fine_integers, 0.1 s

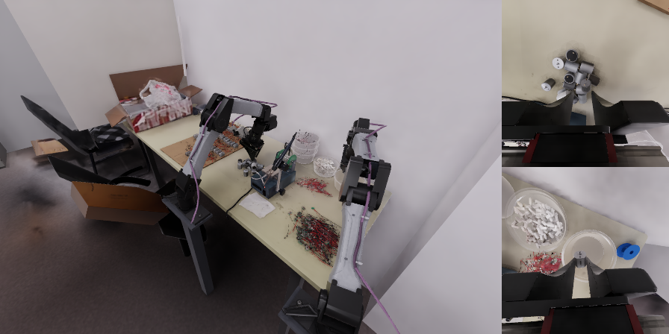R 565 -97 92, 55 19 -81, 33 -94 0, 23. L 403 312 60, -13 32 -94, 96 29 -4, 38. Camera -263 -290 647, 59 55 -59, 68 -73 0
56548,-9727,9189,-28552,-4909,-9223,2307,40296,31237,5980,-16941,-22609,-2615,3803

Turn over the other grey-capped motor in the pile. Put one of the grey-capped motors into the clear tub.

56543,-9713,9190,-28551,-4912,-9223,0,40482,31995,6166,-16921,-22816,-2763,3762
